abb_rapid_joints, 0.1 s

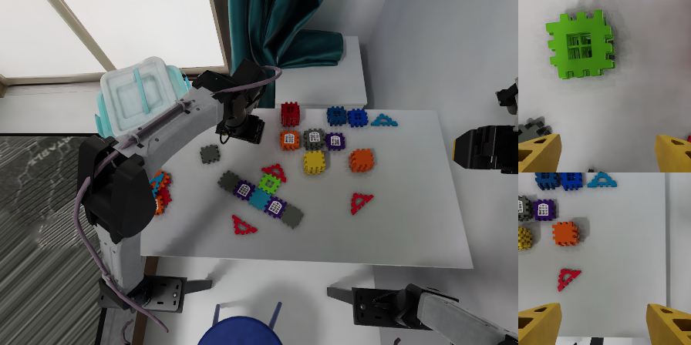R joints -13 77 96 -84 -7 -11, 272 -352 299, 43 2 -90, 1 -100 -2, 55. L joints -30 124 105 -59 -5 -17, 414 85 87, 24 -3 -97, -23 -97 -2, 60. Camera 54 -5 719, 36 6 -93, 6 -100 -4
T_ROB_R: MoveAbsJ [-12.8,77.5,96.5,-84.5,-6.6,-11.3], vmax, fine, tool0;
T_ROB_R: g_MoveTo 55.0;
T_ROB_L: MoveAbsJ [-30.2,123.6,105.3,-58.9,-4.7,-16.5], vmax, fine, tool0;
T_ROB_L: g_MoveTo 60.0;

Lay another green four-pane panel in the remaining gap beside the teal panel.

T_ROB_R: g_MoveTo 55.7;
T_ROB_L: MoveAbsJ [-25.6,130.2,116.7,-61.6,-4.1,-16.2], vmax, fine, tool0;
T_ROB_L: g_MoveTo 60.3;
